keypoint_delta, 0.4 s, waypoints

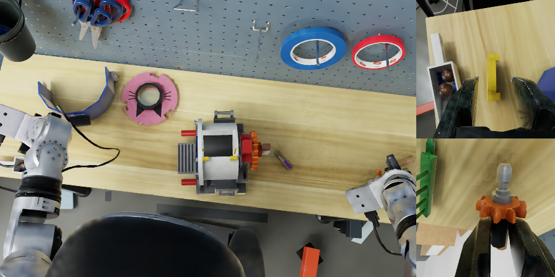R 378 767 104, 32 89 34, -47 -16 87, 15. L -361 734 185, -60 78 20, 31 -1 95, 32. Camera 811, 0 97 23, 100 0 0

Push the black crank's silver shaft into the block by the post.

R417493460438474590458462559 L501500500497500496500499505
